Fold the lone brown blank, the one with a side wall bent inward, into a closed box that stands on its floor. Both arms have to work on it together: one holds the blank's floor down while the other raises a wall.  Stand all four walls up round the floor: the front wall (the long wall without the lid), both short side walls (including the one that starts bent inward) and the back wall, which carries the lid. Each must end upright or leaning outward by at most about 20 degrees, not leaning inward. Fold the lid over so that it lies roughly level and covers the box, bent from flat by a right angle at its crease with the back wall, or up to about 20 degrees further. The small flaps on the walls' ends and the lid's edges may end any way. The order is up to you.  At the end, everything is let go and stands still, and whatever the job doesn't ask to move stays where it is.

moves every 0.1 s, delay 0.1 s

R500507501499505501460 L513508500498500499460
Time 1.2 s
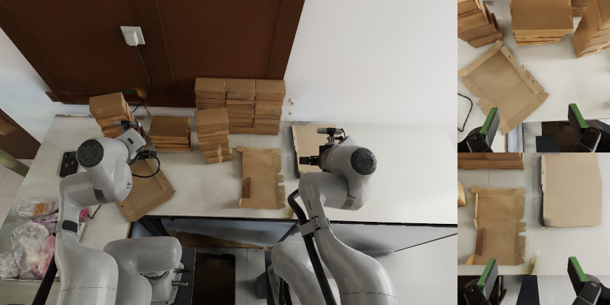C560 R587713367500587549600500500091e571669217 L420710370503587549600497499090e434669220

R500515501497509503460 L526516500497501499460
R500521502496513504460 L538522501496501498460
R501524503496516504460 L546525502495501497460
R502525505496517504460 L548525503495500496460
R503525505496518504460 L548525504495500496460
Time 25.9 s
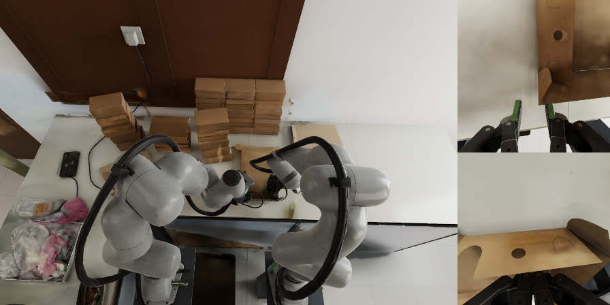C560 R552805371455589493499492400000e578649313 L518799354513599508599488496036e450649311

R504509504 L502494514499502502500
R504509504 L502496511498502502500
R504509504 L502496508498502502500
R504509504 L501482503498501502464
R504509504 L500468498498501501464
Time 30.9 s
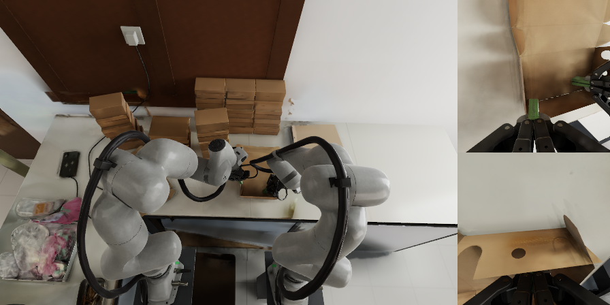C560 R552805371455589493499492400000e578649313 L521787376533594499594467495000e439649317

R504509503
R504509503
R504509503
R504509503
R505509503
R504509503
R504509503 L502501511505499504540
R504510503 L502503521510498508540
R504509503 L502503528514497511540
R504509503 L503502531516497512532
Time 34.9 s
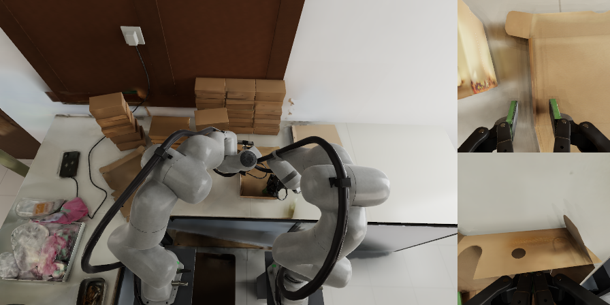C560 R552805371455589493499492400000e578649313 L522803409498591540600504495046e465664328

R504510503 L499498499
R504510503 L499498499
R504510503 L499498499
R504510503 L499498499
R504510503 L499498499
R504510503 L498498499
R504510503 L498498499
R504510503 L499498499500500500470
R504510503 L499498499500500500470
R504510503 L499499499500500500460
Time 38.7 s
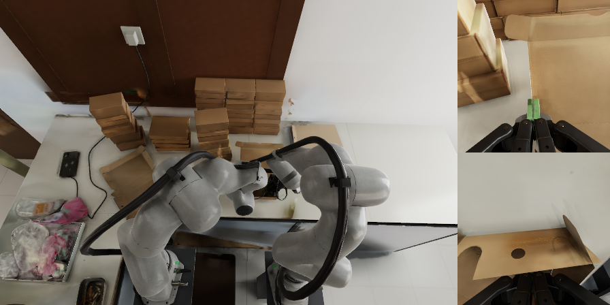C560 R552805371455589493499492400000e578649313 L521792403501550587600503497004e474659311

R505509503 L502497499502500500521
R505509503 L503495502502500500511
R505509503 L504494503
R505509503 L504495503
R505509503 L502498503
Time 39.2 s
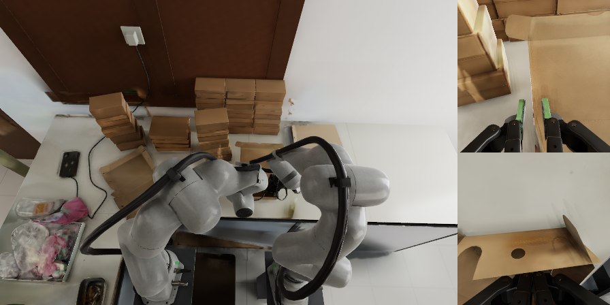C560 R552805371455589493499492400000e578649313 L521791402501548588600503497026e474659310

R505509503 L500500502
R505509503 L499501502
R505509503 L500501502
R505509503 L500501502
R505509503
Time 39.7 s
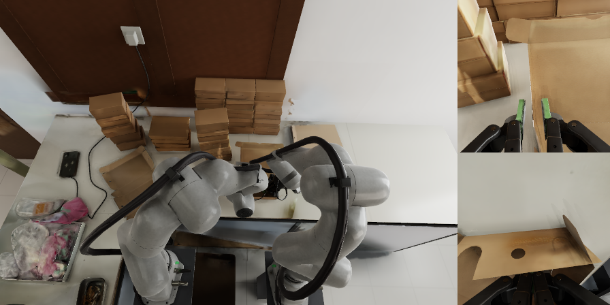C560 R552805371455589493499492400000e578649313 L521791402501547588600503498026e474659310

R505509503 L502501500492500501500
R505509503 L502500499484500502500
R505509503 L501499498477499502500
R505509503 L501496500474498501500
R505509503 L501495501474499501500
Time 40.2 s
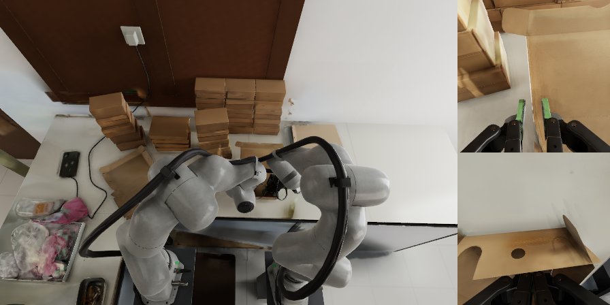C560 R552805371455589493499492400000e578649313 L521792401499559581600504498026e471658312

R505509503 L502496501474500500500
R505509503 L503499500476500500500
R505509503 L504501501477500500500
R505509503 L505503501479501500500
R505509503 L507503501480501500500
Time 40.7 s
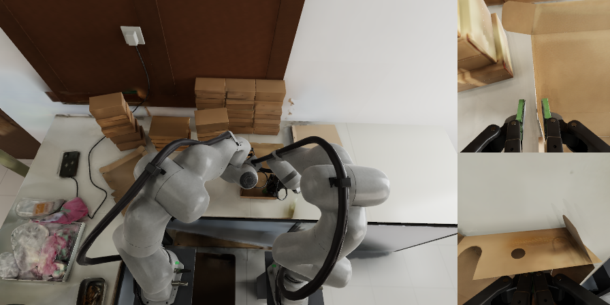C560 R552805371455589493499492400000e578649313 L520791402496581558600505499026e464655315

R505509503 L507503501480501499500
R505509503 L508503502480501499500
R505509503 L507503504478501499500
R505509503 L505504506477501500500
R505509503 L506505506483501501500
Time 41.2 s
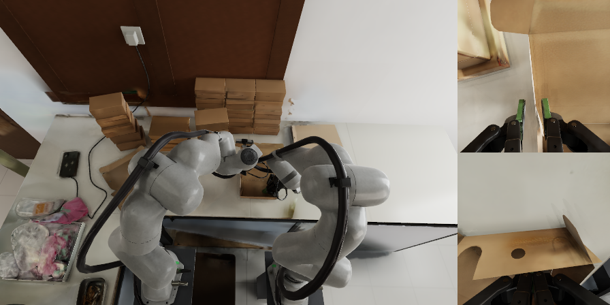C560 R552805371455589493499492400000e578649313 L520791401496594535600505498026e460655318

R505509503 L507507505490501500500
R505509503 L509509503495501500500
R505509503 L509509500496500500500
R505509503 L508507501497500500500
R505509503 L506506502
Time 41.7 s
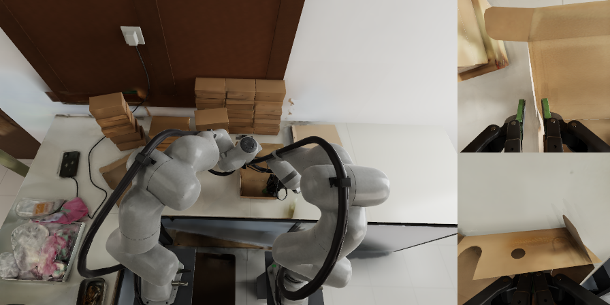C560 R552805371455589493499492400000e578649313 L520791402497597526600505496026e458656321

R505509503 L505505503
R505509503 L503504503
R505509503 L502502501
R505509503
R505509503
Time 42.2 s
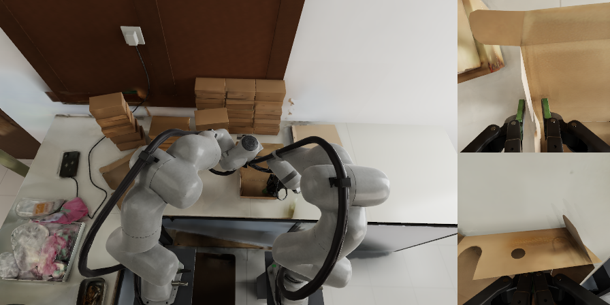C560 R552805371455589493499492400000e578649313 L522792403497597524600504496026e459658323

R505509503
R505509503
R505509503 L499498500
R505509503 L498498500
R505509503 L498498500
R505509503 L498499500
R505509503 L498499500
R505509503 L498499500
R505509503
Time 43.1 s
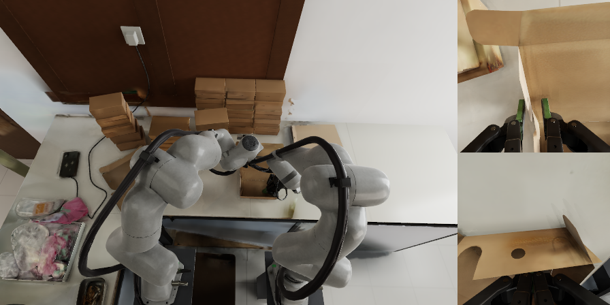C560 R552805371455589493499492400000e578649313 L522792403497597524600504496026e459658323

R505509503
R505509503
R505509503 L498499497500498500490
R505509503 L496500496501497500490
R505509503 L496500496501497500477
R505509503 L497501496501497500484
R505509503 L497501495501497500488
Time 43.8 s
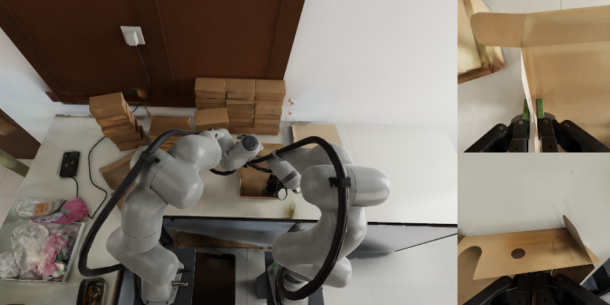C560 R552805371455589493499492400000e578649313 L521792403496597524600505497008e459658323

R505510503 L499501495
R505510503 L499501495
R505510503 L499501495
R505509503 L499501496
R505509503 L499501497
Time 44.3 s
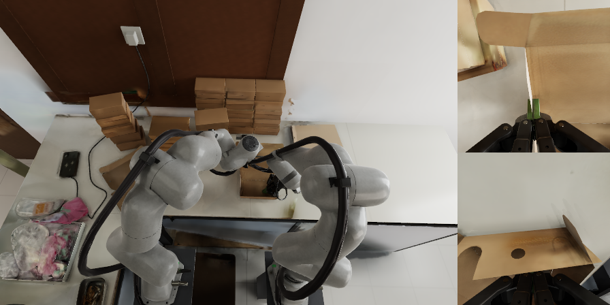C560 R552805371455589493499492400000e578649313 L521792403495597525600505500003e459657322

R505509503 L500502497
R505509503 L500502498
R505509503 L500500496504501500497
R505509503 L500498494509501500497
R505509503 L500496492513501499497
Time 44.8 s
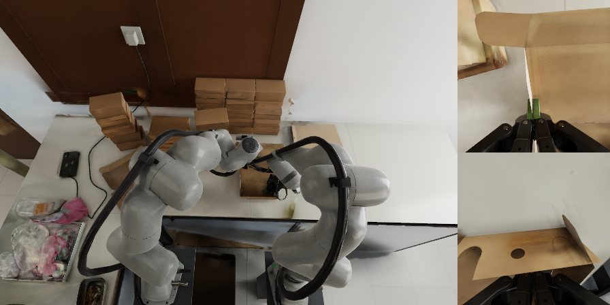C560 R552805371455589493499492400000e578649313 L521792402495596527600505500003e459657321

R505509503 L500495490514501499497
R505509503 L500494489514500499497
R505509503 L500494489514500499497
R505509503 L500495489514500499497
R505509503 L500495490514500499497
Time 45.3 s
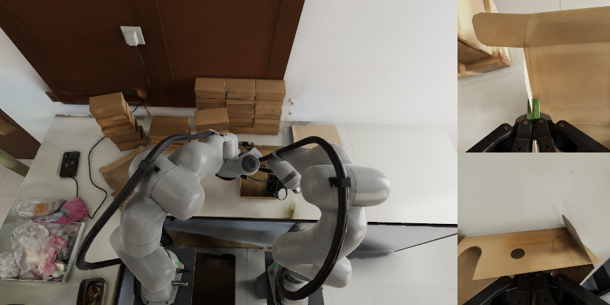C560 R552805371455589493499492400000e578649313 L521790399496589546600505500003e461654315

R505509503 L501496490514500499497
R505509503 L501496490514500499497
R505509503 L501496490515499499497
R505509503 L501496489517499499497
R505509503 L501497489517499499497
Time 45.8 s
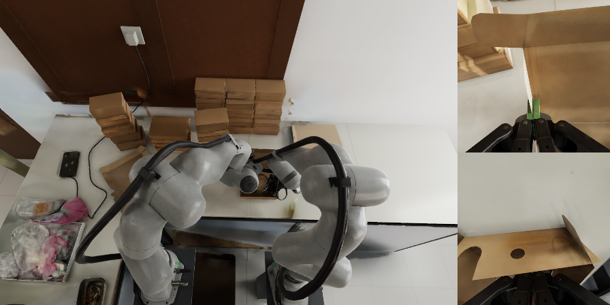C560 R552805371455589493499492400000e578649313 L521788396497578562600504500003e463653310

R505509503 L501498489517499499497
R505509503 L501498491515499499497
R505509503 L501499494510499499497
R505509503 L501500495510499499497
R505509503 L501500495510499500497
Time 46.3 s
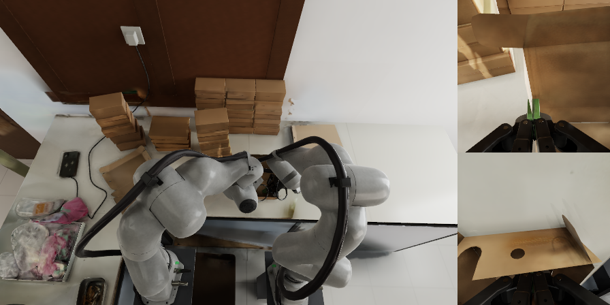C560 R552805371455589493499492400000e578649313 L520787392498565576600503501003e465652306

R505509503 L501500495510499500497
R505509503 L501500496509499500497
R505509503 L501501500506500500497
R505509503 L501501503504500500497
R505509503 L502502504
